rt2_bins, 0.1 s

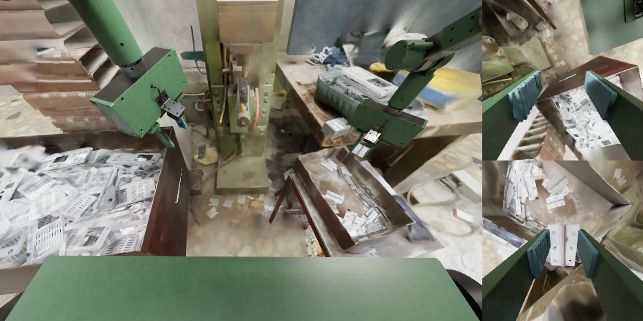R 524 -403 853, -1 0 -100, 71 70 0, 34. L 434 158 1004, 16 -6 -99, -91 37 -17, 55. Base. Head 0 50. Camera 138 0 1259, 64 1 -77, 1 -100 0

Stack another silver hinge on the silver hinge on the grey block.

0 134 130 141 127 127 109 186 128 128 128 128 128 128 91 128 128 128 128 128
